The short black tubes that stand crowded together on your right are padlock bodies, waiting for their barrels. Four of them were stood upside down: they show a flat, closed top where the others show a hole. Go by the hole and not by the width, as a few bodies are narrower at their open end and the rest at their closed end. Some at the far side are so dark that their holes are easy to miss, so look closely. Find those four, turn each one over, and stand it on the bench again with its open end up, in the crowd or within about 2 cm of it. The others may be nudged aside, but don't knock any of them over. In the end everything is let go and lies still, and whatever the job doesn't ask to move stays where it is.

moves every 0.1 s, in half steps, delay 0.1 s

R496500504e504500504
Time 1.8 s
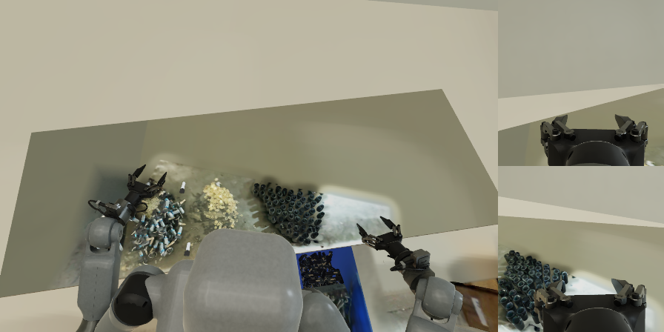C565 R608742311479558579596496529090e590710168 L417741359533528590594498466090e387750208

R487502517502494500500e517504511
R472504534504484500500e533506524
R457506550504478500500e552508539
R443508563504472500500e565510555
R428508574506464498500e576508570
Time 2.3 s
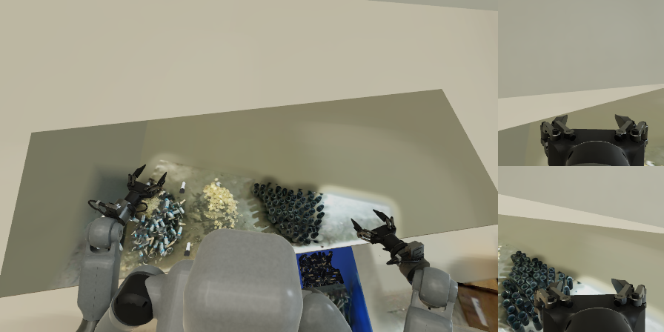C565 R600743319468555577591495541090e598711175 L417741359533528590594498466090e387750208

R414510579508460498500e582504584
R400512579506454496500e585498598
R390516576504450492500e588488616
R386516574505448486500e585476628
R383522562503446482500e577464636
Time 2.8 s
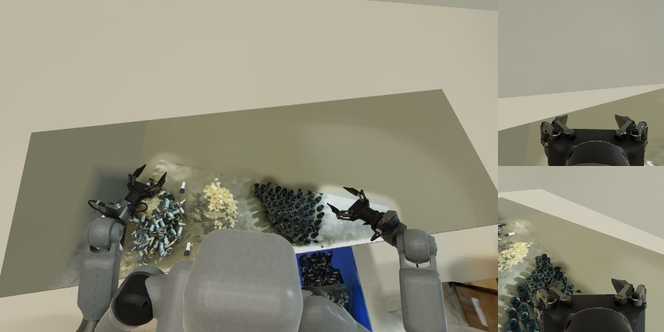C565 R576747338444554562568486572090e617708199 L417741359533528590594498466090e387750208

R384528550501444480500e566450645
R394532540501442476500e554434651
R409538529500444470500e538420652
R429542520498446464500e522406649
R446550509496446462500e503398644
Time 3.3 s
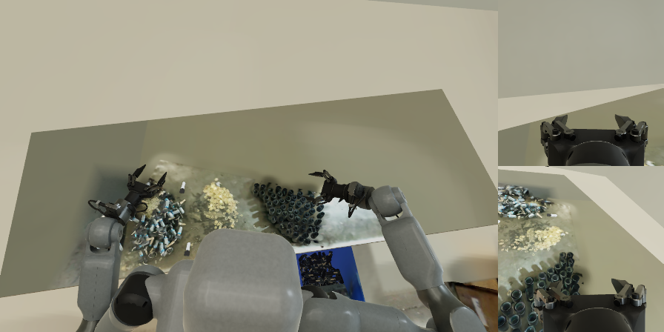C565 R553756346434568532522476595090e628692233 L417741359533528590594498466090e387750208

R474546507498450458500e487386633
R504538508498454454500e470378620
R524530507498458452500e455380606
R547522510498462452500e445382593
R561510511498466452500e436386577
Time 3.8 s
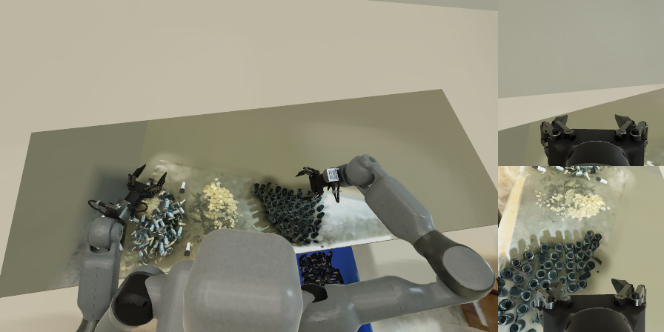C565 R554766347456590508474479594090e622666261 L417741359533528590594498466090e387750208

R573498514498472454500e431394564
R577486516498476456500e428404550
R577478518498480460500e432418540
R569474514498484466500e437432529
R561474513499488472500e447446519
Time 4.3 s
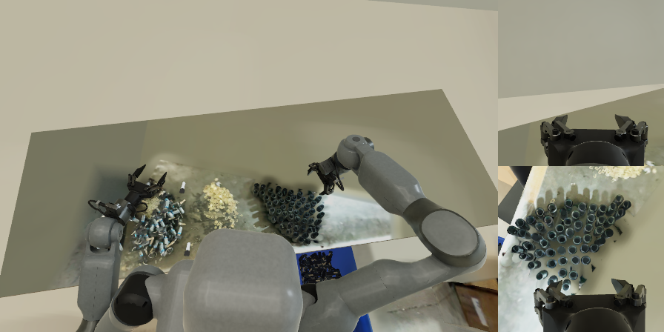C565 R571764349486599501452493587090e608646272 L417741359533528590594498466090e387750208

R547476510499492478500e459460512
R528484507499496486500e474476507
R512492503e488490503
R506498500
hold
